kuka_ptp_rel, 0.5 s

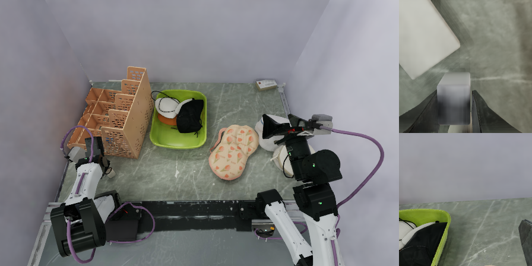R joints 14 23 55 -21 6 10, 191 -270 430, 97 13 20, 18 -96 -20, 90. L joints 15 55 23 -33 -26 -49, 171 403 43, 26 52 -81, 93 -35 7, 22. Camera -188 1 957, 52 -4 -85, -2 -100 4

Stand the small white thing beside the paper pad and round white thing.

L: PTP_REL {A1 -0.22, A2 -0.01, A3 -0.04, A4 0.01, A5 -0.44, A6 -0.43}
L: GRIP(0.0)
